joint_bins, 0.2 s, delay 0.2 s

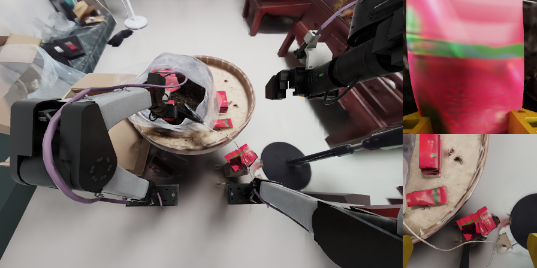R joints -12 78 97 -83 -7 -12, 279 -248 728, 45 2 -89, 3 -100 -1, 94. L joints -6 100 62 -33 -2 -6, 373 175 479, 34 0 -94, 0 -100 0, 52. Camera 33 12 990, 41 -2 -91, -2 -100 1

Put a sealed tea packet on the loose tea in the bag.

128 128 128 128 128 128 255 128 128 128 127 129 128 189
